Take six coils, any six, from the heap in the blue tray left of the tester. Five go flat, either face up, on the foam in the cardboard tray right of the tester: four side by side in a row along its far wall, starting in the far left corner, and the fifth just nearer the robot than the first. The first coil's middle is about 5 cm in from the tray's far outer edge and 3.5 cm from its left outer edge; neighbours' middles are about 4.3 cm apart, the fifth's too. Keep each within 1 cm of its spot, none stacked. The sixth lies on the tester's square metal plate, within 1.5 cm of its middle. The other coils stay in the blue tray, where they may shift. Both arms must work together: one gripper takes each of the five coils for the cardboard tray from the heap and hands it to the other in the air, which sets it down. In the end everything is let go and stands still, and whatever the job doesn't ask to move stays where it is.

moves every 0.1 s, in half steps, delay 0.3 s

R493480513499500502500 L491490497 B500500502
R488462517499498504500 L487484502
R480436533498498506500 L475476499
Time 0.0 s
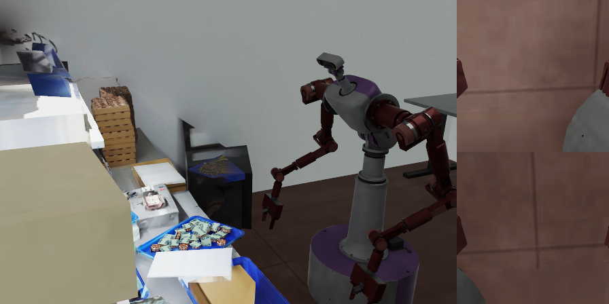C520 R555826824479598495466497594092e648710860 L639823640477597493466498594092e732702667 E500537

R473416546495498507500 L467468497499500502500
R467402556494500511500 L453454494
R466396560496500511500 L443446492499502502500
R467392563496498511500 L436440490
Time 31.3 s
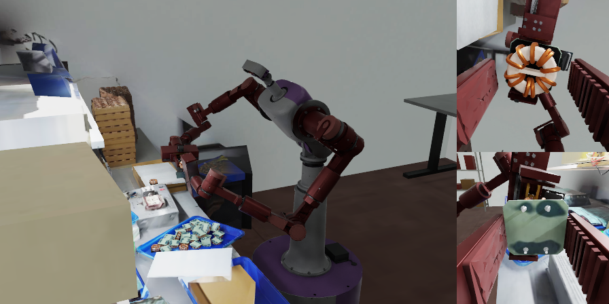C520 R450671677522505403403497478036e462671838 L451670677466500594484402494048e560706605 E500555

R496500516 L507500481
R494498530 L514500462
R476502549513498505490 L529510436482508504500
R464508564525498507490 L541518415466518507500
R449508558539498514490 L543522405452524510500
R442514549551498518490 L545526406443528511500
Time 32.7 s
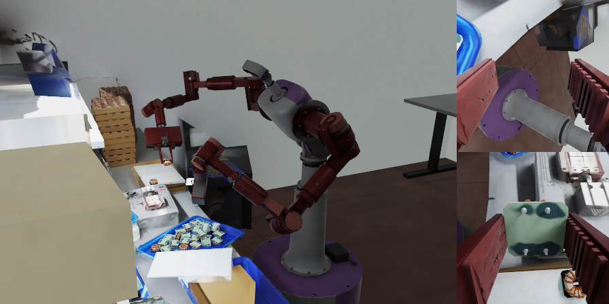C520 R427679704518577438405496468036e447624834 L474683632500573568516433572048e549679571 E500555

R445514542555496518490 L545526404440528513500
R445516542555494518490 L545526404441528511500
R457536531544496514490 L540546419450524510500
R469556523530498511490 L532566435459520509500
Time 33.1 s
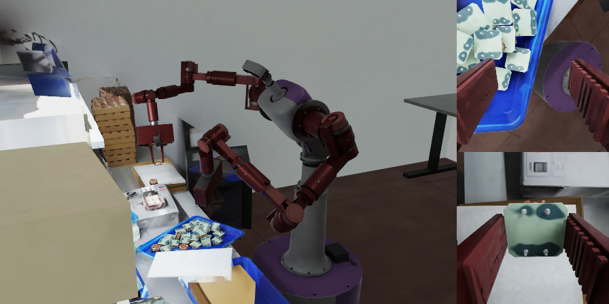C520 R415683714508596475407498464036e444611818 L484689612503595530540471587048e550671564 E500555

R483552511515498505490 L519564464478510503500e542502477
R497542501 L506552489e529502485
R500520500 L501526498
R500506500 L502508501
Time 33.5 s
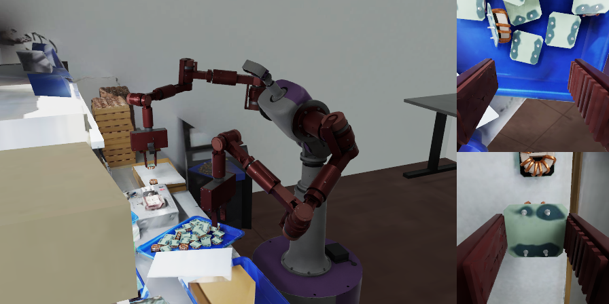C520 R407692720500600499408500462036e443608804 L490700598499600501553500585048e556669559 E500555

hold
hold
R501508492 L498510495503512499500
R500514483 L495520490503522497500
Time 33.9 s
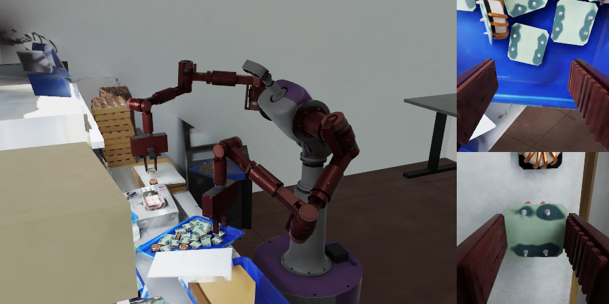C520 R408695720501600500408501461036e443610802 L490703598500600501553500585048e559670557 E500555

R502524484 L497536490503516497500
R502530488 L499548496503512499500
R500524494 L501542498
R499516497 L503534499
R500512500 L502526501
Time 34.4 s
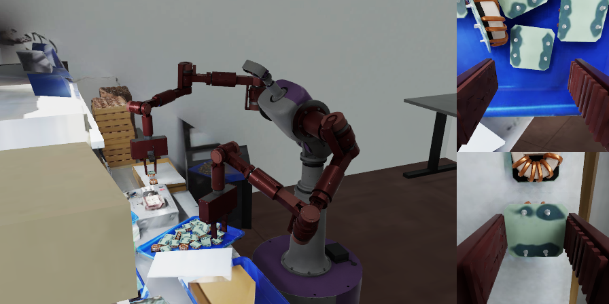C520 R408699716501600499408500461035e443611800 L489710597501600503564497577048e561671557 E500555

R500512500 L502520501
R500506500 L500510500
hold
hold
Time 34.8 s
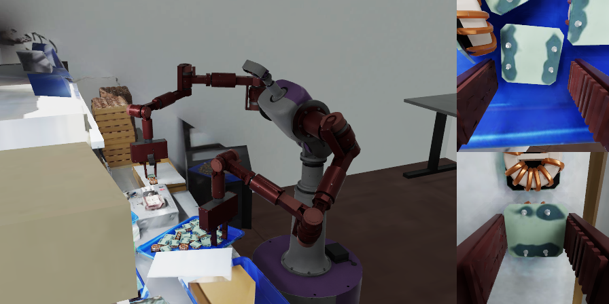C520 R408702716501600499408500461035e443613799 L489716597501600503564497577048e564673557 E500555

hold
L497500501500510500494
L496500501500518500494
R500500500500500500514 L496500499500512500482
R500500500500500500514 L498498499500502500484
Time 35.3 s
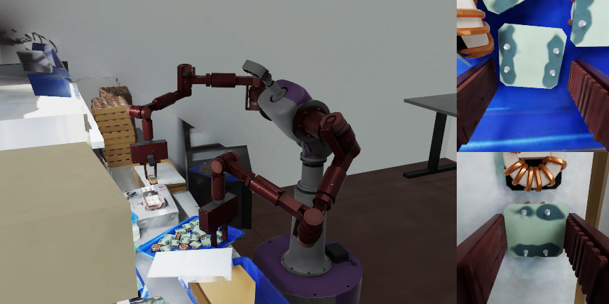C520 R408702716501600499408500461035e443613799 L489717597502600503568497573044e564673557 E500555

R500500500500500500505 L500498500500500500492
L500500500500500500492
L500500500500500500492
hold
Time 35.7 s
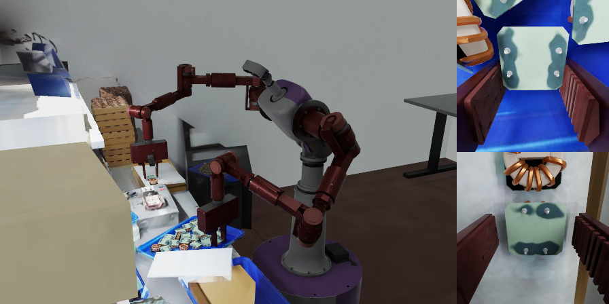C520 R408702716501600499408500461048e443613799 L489717597502600503570497571035e563672557 E500555

R500484500 L500484500
R500468500 L500466500
R503448499 L497446501
R503426497496500499500 L496434505502498501490
R522422480476502491500 L482420538520488497490
R540428466457502484500 L470414572539478493490
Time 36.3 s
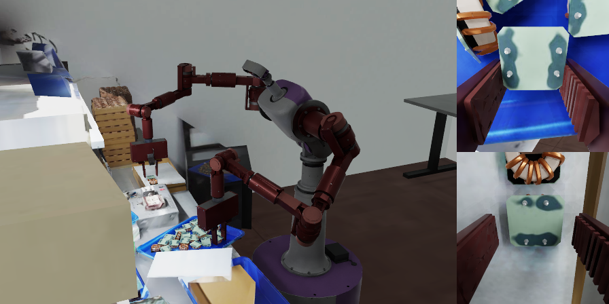C520 R408698717500600500408500461048e443611801 L490711595503600502570497572035e561670557 E500555

R546450466449502482500 L457428595550472491490
R549472465448502479500 L453452606557470489490
R552482463447502476500 L453460613560470488490
R552486462444502478500 L453464613560468488490
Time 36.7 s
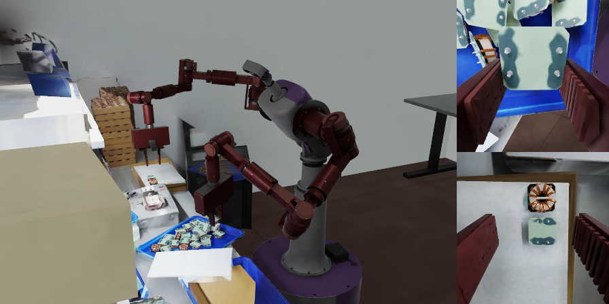C520 R415681709509596472408498462048e443612813 L484694608504596527558476578035e554669560 E500555

R552486462444502478500 L453464613560468488490e493560555
R552486463447504476500 L453464611560468486490e501570562
R552484463447504476500 L453464611562468486490
R551486465446502478500 L454466609560468488490
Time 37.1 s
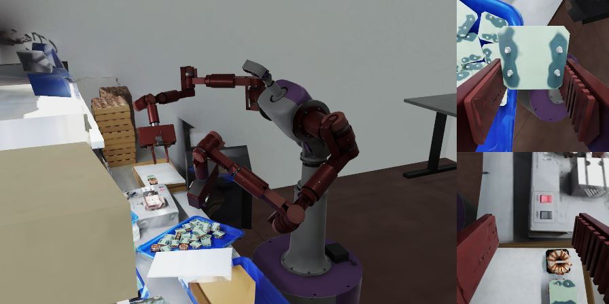C520 R426678701524575438407498463048e446625830 L473686632500575566535438570035e550676569 E500555

R553486464445502476500 L454466609560468488490
R553486464447502476500 L454464609560468488490
R548488466451502478500 L454466603557470489490
R543490471456502480500 L459468596553472487490
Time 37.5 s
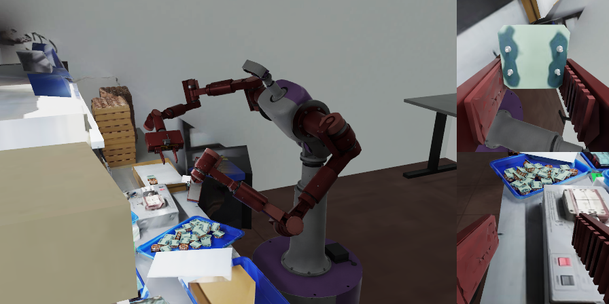C520 R437674692532539414406498465048e452646839 L462678655486539591514410541035e553691583 E500555

R532492477469502485500 L470478570539478491490e532552593
R523496485479500488500 L482486549527486495490e524536575
R512498491489500494500 L490492526514494497490
R505500498 L499498508
